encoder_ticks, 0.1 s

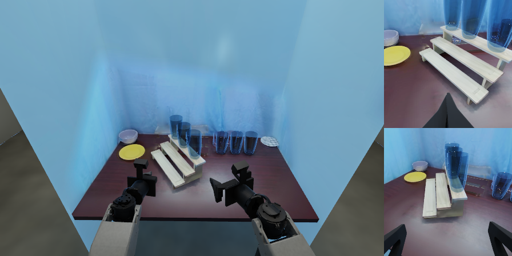R joints -2 -5 13 115 -4 -35 11, 620 -47 262, 89 43 -17, 44 -90 0, 88. L joints 6 8 -1 -102 6 33 8, 698 225 195, 95 -15 -27, -16 -99 0, 0. Torso joints -312. Base. Head 0 31. Camera 149 62 743, 86 0 -52, 0 -100 0
2024,1987,2201,3352,2006,1648,2175,88,2115,2137,2040,891,2113,2422,2136,0,-312,0,0,2048,2048,2402

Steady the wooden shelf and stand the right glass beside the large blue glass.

2024,1987,2201,3351,2006,1648,2175,88,2115,2137,2040,891,2112,2422,2136,0,-312,10,2,2048,2048,2402
